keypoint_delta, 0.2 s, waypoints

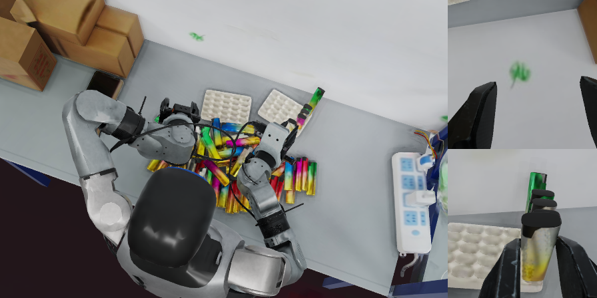R 156 1175 399, 56 26 79, 83 -11 -55, 19. L -94 1111 433, -5 63 77, -95 -26 15, 49. Camera 1261, 0 96 28, 100 0 0

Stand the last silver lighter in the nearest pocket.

R502500500519498487487502508 L499503499494501499502504497
